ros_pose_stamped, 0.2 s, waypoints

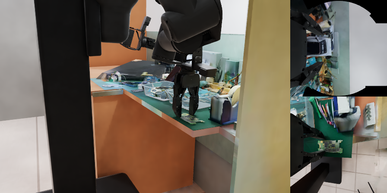R 187 -215 10, 0 3 -100, -100 -5 0, 51. L 371 232 206, 95 -13 -28, -13 -99 0, 108. Camera -297 -996 322, 37 89 -26, 92 -39 0
right_pose: {position: {x: 0.1875, y: -0.2152, z: 0.0096}, orientation: {x: -0.726, y: 0.687, z: 0.008, w: 0.010}}
right_gripper: {position: 0.0513}
left_pose: {position: {x: 0.3710, y: 0.2319, z: 0.2063}, orientation: {x: 0.798, y: -0.053, z: 0.599, w: 0.039}}
left_gripper: {position: 0.1080}

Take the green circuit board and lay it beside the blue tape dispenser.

right_pose: {position: {x: 0.1848, y: -0.2164, z: 0.0096}, orientation: {x: -0.726, y: 0.688, z: 0.007, w: 0.006}}
right_gripper: {position: 0.0410}
left_pose: {position: {x: 0.3709, y: 0.2319, z: 0.2062}, orientation: {x: 0.798, y: -0.053, z: 0.599, w: 0.039}}
